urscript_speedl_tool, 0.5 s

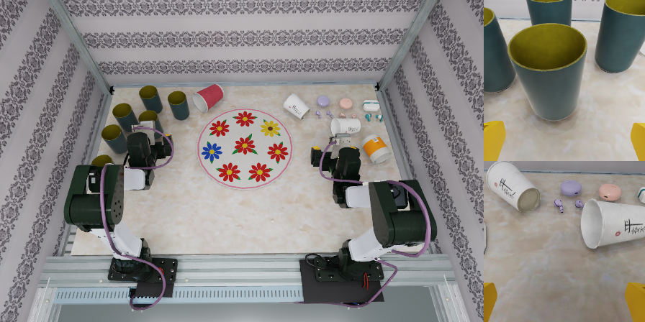R 296 871 541, 3 41 91, 100 -4 -1, 93. L -324 867 589, -8 43 90, 100 2 8, 88. Camera 955, -1 87 50, 100 1 0

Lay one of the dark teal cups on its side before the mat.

speedl(in_tool([0.000, 0.000, 0.000, 0.00, 0.00, 0.00]), a=5) # right
rq_move(0) # right
speedl(in_tool([0.011, -0.012, 0.016, 0.08, 0.05, -0.03]), a=5) # left
rq_move(15) # left
